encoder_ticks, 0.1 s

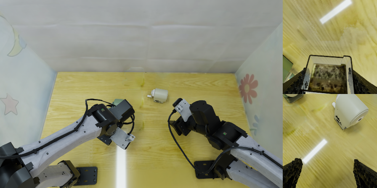R joints 37 54 30 -24 -4 -4, 214 -137 95, 49 44 -75, 67 -74 0, 75. L joints -49 84 57 -64 -7 75, 167 146 72, 7 10 -99, -81 58 0, 56. Camera 7 22 807, 41 -2 -91, -5 -100 0
2466,2666,2388,1772,2001,1998,75,1488,3008,2694,1323,1971,2904,56

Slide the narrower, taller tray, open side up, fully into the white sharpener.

2466,2666,2388,1772,2001,1998,76,1542,2982,2714,1313,2104,2851,15
